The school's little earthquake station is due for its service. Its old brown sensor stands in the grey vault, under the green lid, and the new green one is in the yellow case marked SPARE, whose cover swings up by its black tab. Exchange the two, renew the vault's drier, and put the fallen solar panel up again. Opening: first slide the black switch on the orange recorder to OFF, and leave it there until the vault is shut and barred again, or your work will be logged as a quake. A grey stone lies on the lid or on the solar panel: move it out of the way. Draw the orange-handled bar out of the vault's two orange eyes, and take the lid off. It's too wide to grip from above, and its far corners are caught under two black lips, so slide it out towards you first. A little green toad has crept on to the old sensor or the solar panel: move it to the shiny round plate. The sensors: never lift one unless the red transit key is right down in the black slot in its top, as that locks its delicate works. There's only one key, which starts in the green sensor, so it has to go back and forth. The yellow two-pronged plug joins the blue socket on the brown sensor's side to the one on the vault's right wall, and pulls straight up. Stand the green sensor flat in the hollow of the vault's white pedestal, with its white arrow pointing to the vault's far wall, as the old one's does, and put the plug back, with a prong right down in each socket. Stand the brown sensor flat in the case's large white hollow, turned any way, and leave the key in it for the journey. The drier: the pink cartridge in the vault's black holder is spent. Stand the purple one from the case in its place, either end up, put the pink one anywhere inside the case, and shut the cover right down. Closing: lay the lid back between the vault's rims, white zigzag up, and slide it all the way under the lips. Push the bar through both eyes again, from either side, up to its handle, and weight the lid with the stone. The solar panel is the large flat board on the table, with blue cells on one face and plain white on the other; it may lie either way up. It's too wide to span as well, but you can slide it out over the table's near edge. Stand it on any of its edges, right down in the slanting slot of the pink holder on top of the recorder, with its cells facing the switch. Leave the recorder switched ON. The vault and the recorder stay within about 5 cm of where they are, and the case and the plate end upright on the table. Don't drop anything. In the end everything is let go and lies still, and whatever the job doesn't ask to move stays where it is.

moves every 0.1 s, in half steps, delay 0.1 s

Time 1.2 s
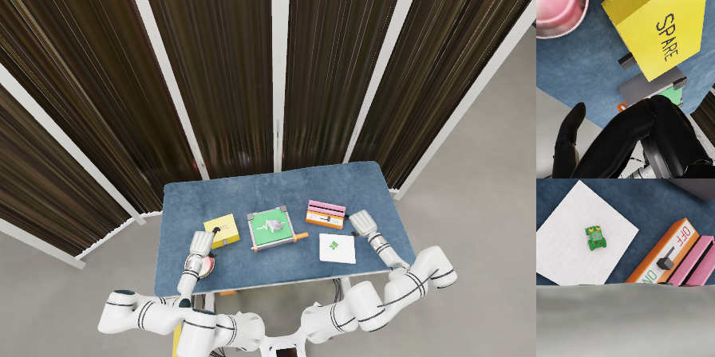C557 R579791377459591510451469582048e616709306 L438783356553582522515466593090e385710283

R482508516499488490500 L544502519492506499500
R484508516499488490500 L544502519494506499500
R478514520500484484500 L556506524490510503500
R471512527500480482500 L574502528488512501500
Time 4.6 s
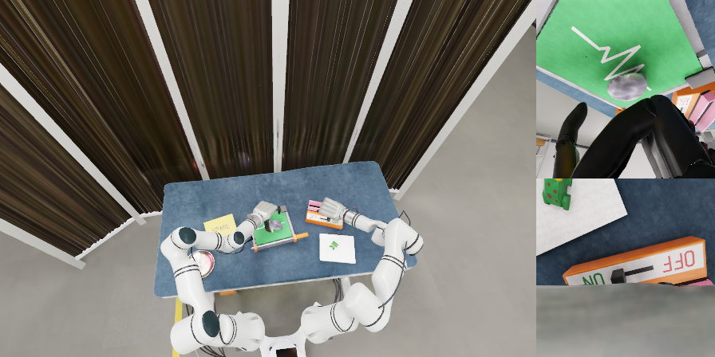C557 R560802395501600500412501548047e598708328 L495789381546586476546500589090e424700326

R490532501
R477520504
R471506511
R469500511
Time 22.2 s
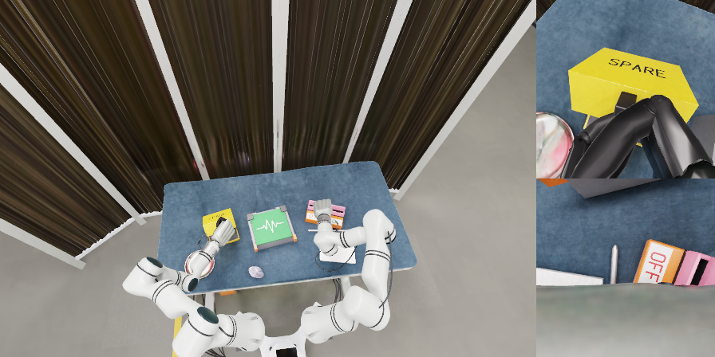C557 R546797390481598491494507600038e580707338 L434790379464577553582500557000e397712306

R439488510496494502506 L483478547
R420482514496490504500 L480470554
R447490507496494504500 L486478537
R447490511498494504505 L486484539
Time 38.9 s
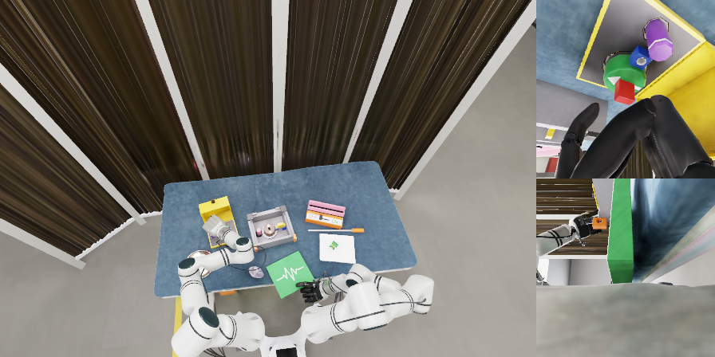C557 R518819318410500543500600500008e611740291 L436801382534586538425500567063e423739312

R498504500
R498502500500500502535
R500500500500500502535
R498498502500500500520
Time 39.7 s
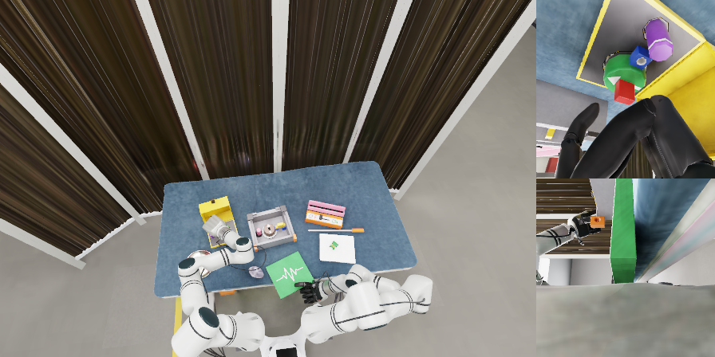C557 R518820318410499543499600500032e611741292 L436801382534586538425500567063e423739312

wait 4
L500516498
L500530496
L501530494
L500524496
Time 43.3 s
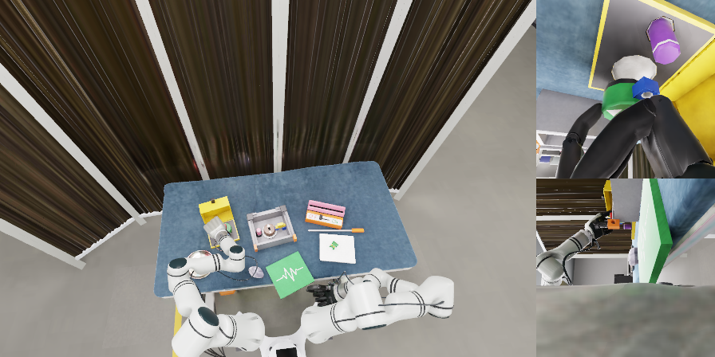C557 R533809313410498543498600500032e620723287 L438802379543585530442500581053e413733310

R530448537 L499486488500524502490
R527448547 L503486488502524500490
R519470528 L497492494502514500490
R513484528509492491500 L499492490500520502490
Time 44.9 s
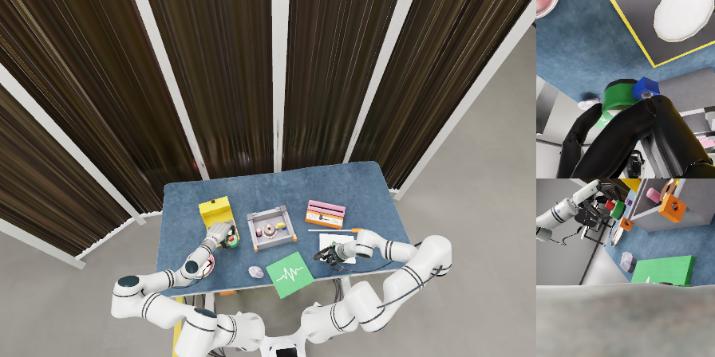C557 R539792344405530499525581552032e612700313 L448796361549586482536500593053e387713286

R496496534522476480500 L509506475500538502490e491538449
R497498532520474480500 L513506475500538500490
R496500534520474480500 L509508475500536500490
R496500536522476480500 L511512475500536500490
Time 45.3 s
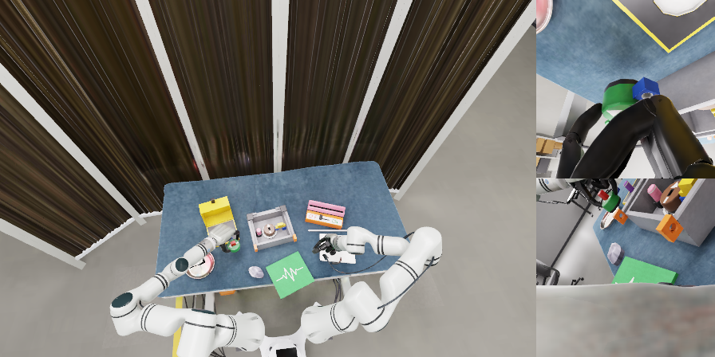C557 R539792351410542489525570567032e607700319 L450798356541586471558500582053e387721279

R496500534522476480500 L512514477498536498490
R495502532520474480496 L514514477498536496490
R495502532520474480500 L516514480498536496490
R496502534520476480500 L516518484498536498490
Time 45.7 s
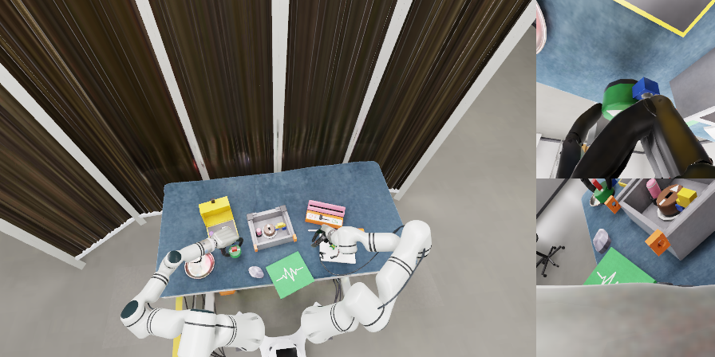C557 R538791358420557482521554581032e602701325 L451802352532586461577501563053e391731279

R496504534520476480500 L513520487498536498490
R496504534522476480500 L513520489498538496490
R496504534522476480500 L513520491498538496490
R495504532520476480500 L513520493498538498490
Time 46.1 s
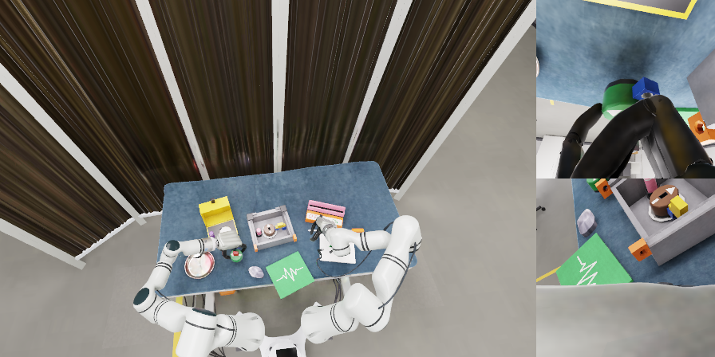C557 R537791366433571479512538592032e597702329 L452807350520586453592501540053e398735290

R494504534520476480500 L510522497498538498490
R494506534520476480500 L510516499498522496490
R496506534520476480500 L514508497498506496490
R496506534520476480500 L506510499
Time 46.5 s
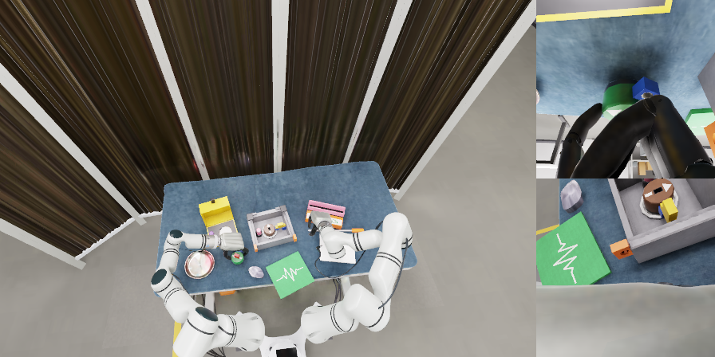C557 R536792373447583480499522597032e592704332 L453811349512586450597500524053e405736302

R496508534522476480500 L502512500
R496506518511486489500 L502506500
R499508514509488491500 L502502500
R498504522513486487500 L502502502
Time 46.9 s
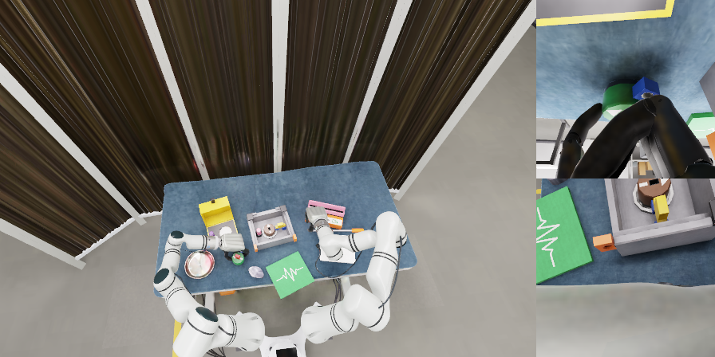C557 R535792379458590485488512599032e589707334 L453813349512586450597501524053e407737303

R498506520513486487500
R499504510507492493500
R501504508505494494500 L500500500500500500520
R499504512507490493500 L500500500500500500520
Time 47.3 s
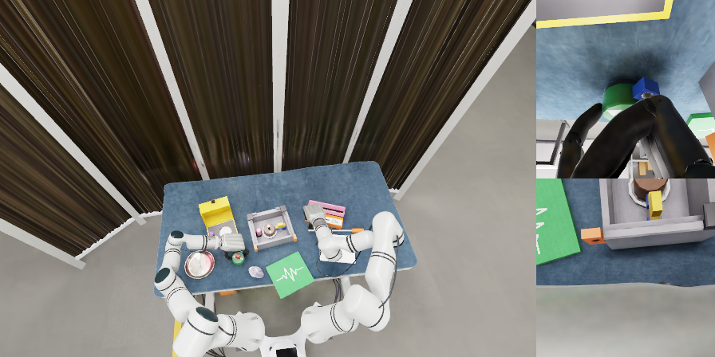C557 R534793382465593488482506598032e588708335 L453813349512586450597500524055e407737303

R497506512509490491500 L500500500500500500510
R497506512509490491500
R499504512507490493500
R499504508505494494500
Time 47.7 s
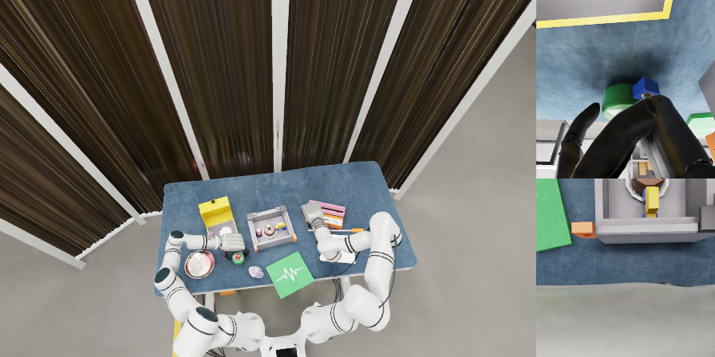C557 R534793385471595491475501597032e587709335 L453813349512586450597500524062e407737303

R502502502
hold
hold
hold
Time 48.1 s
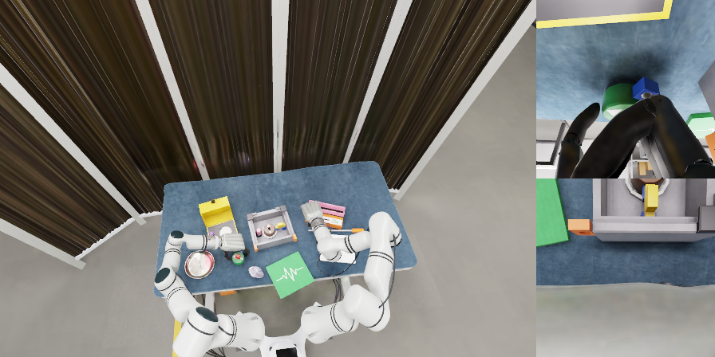C557 R534793385472596492474501597032e586709336 L453813349512586450597500524062e406736302

R475490487498490502500 L500482500
R448480477496480504500 L500462500
R459484484498486504500 L494472501
R461490484500486504505 L488476501504494500500
R446494476498482504505 L486466497504488498500
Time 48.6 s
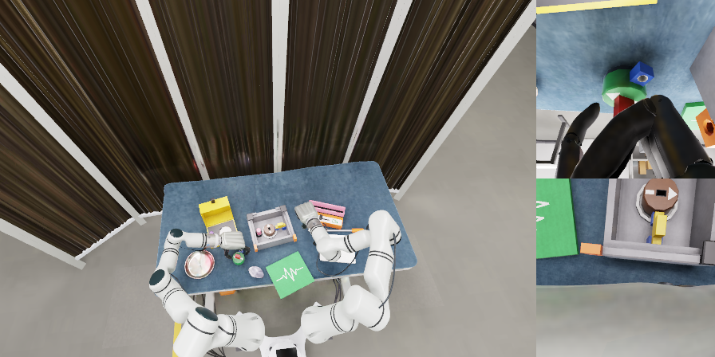C557 R526791381471595487464501593032e585707336 L454807349514586451597499525062e402734299

R433496469496476504500 L480458498504484496500
R454498479496484504500 L486474503504490498500
R454498479498486504500 L478480502504486498500
R442498476498482504500 L468474497507480495500
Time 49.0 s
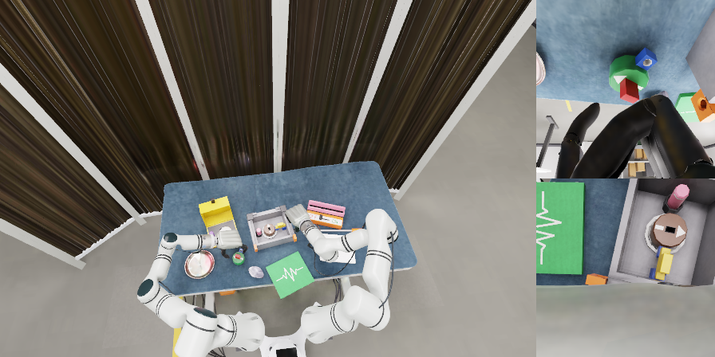C557 R515790377471594481453503588032e582706337 L452801349520587454594496533062e396733290

R429500468496476504500 L458472496509476495500
R454498479498484504500 L470482497504484496500
R454500479498484504505 L470484497504484496496
R442502474496482504505 L464480496507480495500
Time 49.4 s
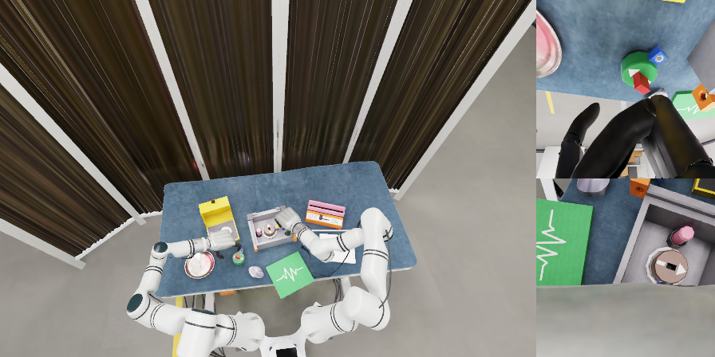C557 R504790372472593476441503581032e578706339 L446796348528588462589491545062e392732280

R429502468495478506500 L454480493507476495500
R454502479498484504500 L468486497504484496500
R454504479498484504500 L468488497504484496495
R442504476496482504500 L462482494507480495495
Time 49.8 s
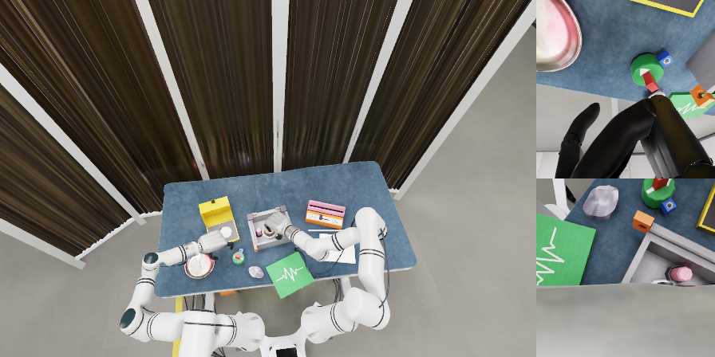C557 R493791367473591470432503573033e574707340 L439793347536588469582486555061e390732270

R431504469496478504500 L454484493507476493500
R454502479498484504500 L470488495505484494500
R454506479498484504500 L472488495505484494500
R442508476496482504500 L464484494507480495500
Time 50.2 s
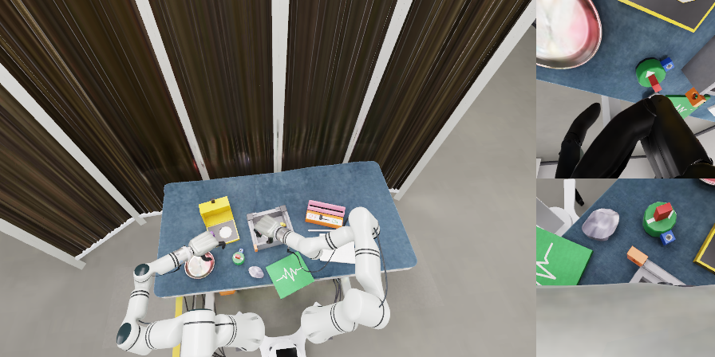C557 R481792361475590463421504562033e568709341 L431790346543588480572480566058e391733260

R431508467495478506500 L454486493507476495500
R454504477498484504500 L472490495505484494500
R454510479498484502500 L472490495505484494495
R442512476498482504500 L464488494509480495495
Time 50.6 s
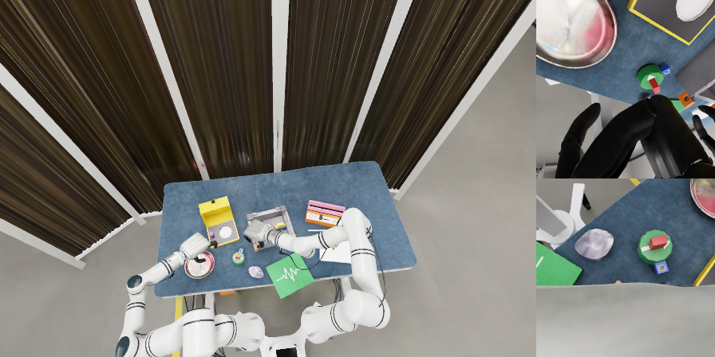C557 R470794357478589459414503551033e563712341 L424787345548587490562474574054e393734252

R433514467495478506500 L454488493509476495500
R456510477496484504500 L472490495505484494500
R460522482496484504500 L470490495505484494500
R454530481496482504500 L466488494507482495500
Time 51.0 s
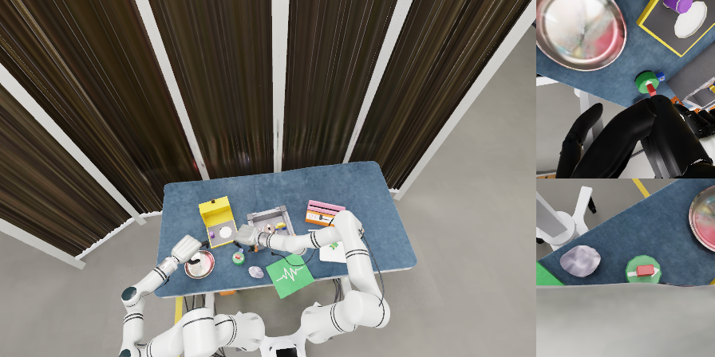C557 R461796353481587455409501541033e558716341 L418785344551586498553470579053e395736246

R456534477496484504500 L464490494507482495500
R466526482496486504500 L472492495505486494500
R481516488496492502500 L482496496502492496500
R492506497 L482494496502490496500
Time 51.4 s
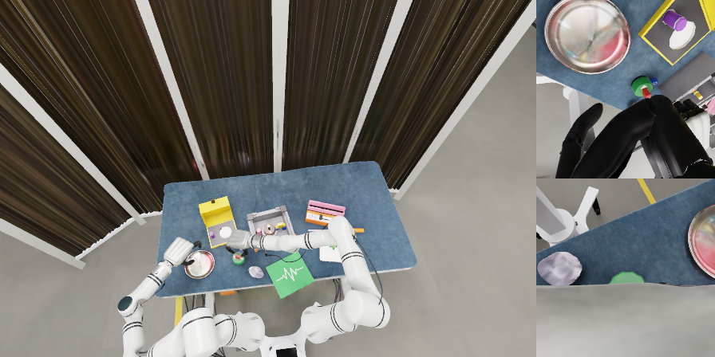C557 R454802349484586451405501532033e555723339 L412784343554584507543465583053e398737242

L478492496504488496500
L478494498504488496500
L482496498502490496500
L484496496502492498500
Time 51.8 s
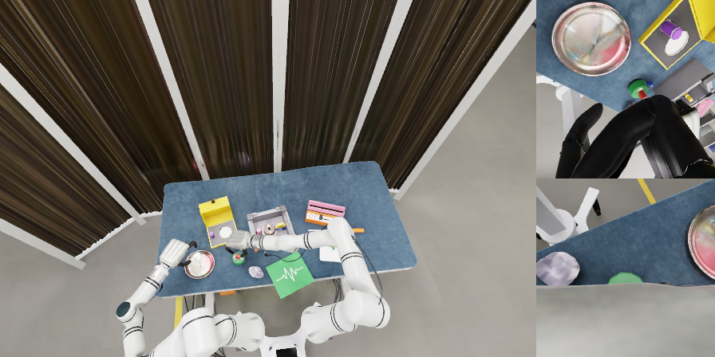C557 R454802349484586451405501532033e555724339 L408783342555583513537463585053e400738240

L484496496502492498500
L484496498502492496500
L484496498502492498500
L490498497
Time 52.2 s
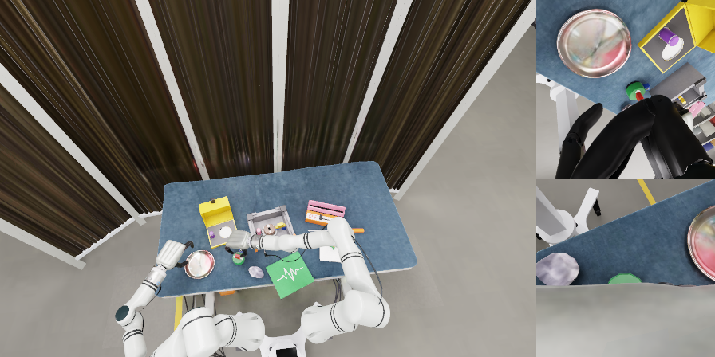C557 R454802349484586451405501531033e555724339 L406782342555582516532461586053e401738239

L496498500
hold
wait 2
R500510500
R500518500
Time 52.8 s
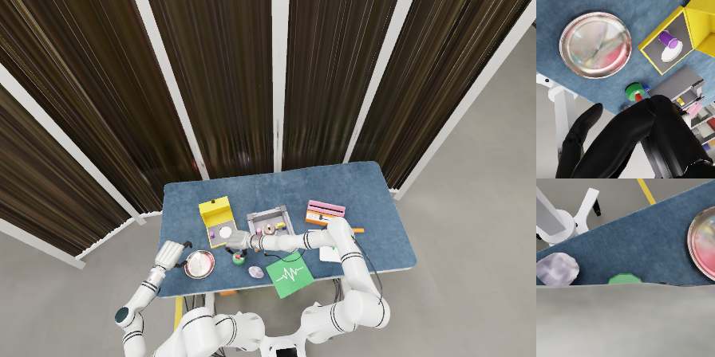C557 R454802349484586451405500531033e555725339 L405782342555582517531461586053e402738238

R502520498
R502516500500502500500
R502514500
R502514502
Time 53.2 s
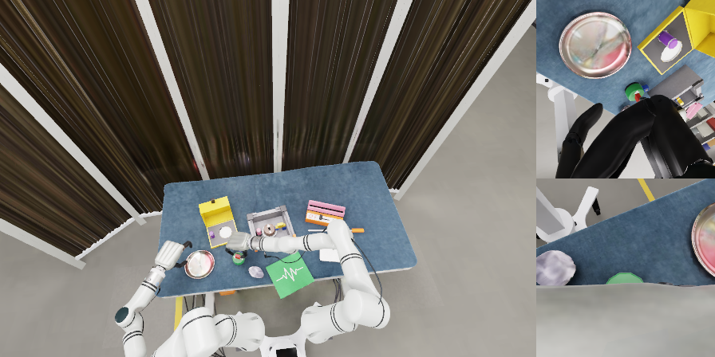C557 R454806349484586451405501532033e555728338 L405782342555582517531461586053e402738238

R500514502
R500512500
R502508500500502500472
R502504500500502500472
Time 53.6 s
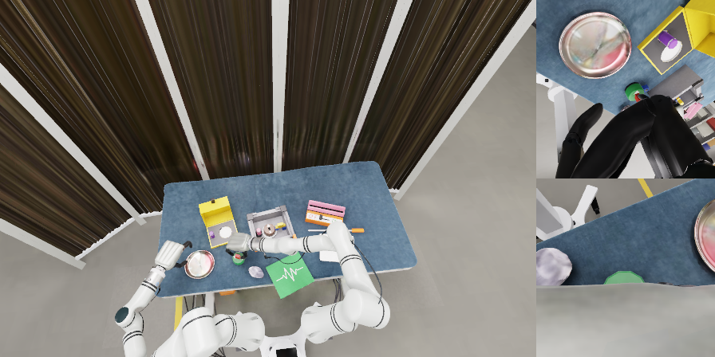C557 R454808349484586451405500532022e555730337 L405782342555582517531461586053e402738238

R502502500500500500491
R502502500500500500492
R502500500500500500492
R500500500500500500492
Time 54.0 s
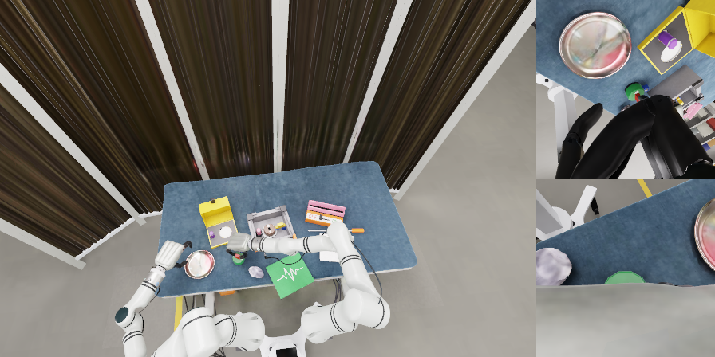C557 R454808349483585451405500533021e555730337 L405782342555582517531461586053e402738238

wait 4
R500486500
R500472500
R500462504
R502462504
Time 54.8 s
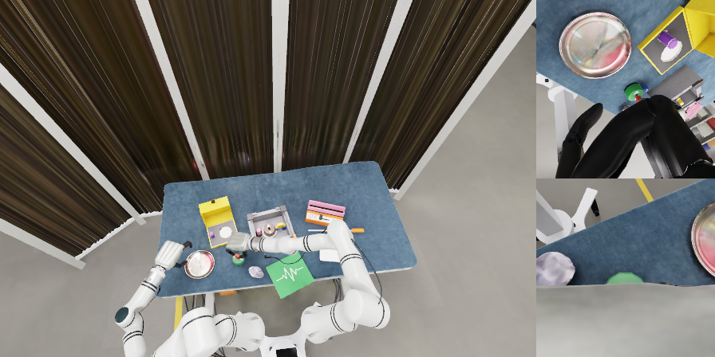C557 R454804349483585450405500533021e555726338 L405782342555582517531461586053e402738238

R502462504
R502462502
R511454513502514500490
R522448522502528500490
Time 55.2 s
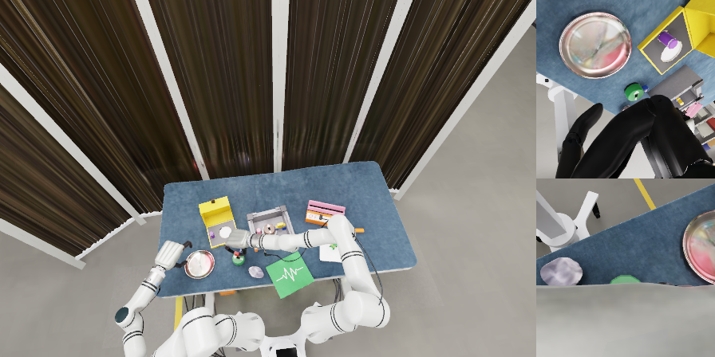C557 R455796349481585451407500537021e555717340 L405782342555582517531461586053e402738238

R538456538502534498490
R548468545502534498490
R534480536502522500490
R535488534502522500490
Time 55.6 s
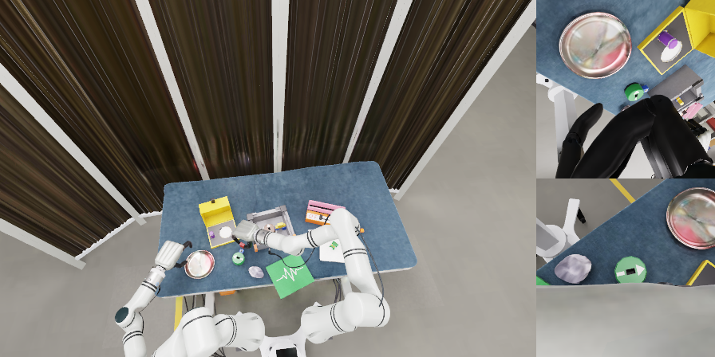C557 R462789357471586457417500556021e556708342 L405782342555582517531461586053e402738238

R546492543500532500490
R538494536500526500490
R539496534502524500490
R548500543500530500490
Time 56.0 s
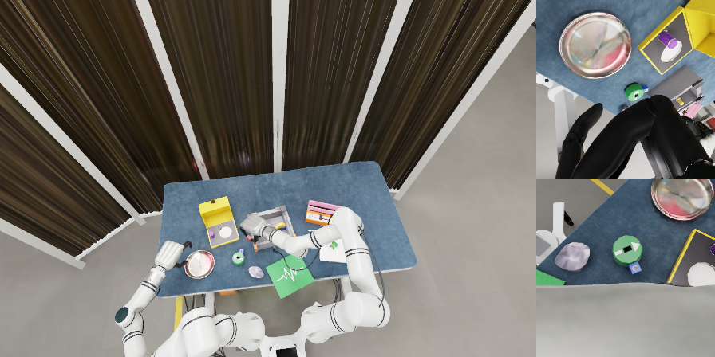C557 R470788364464586463429500570021e558707342 L405782342555582517531461586053e402738238

R538502536500524500490
R536504536500524500490
R546510541500530500490
R537508534500524500490
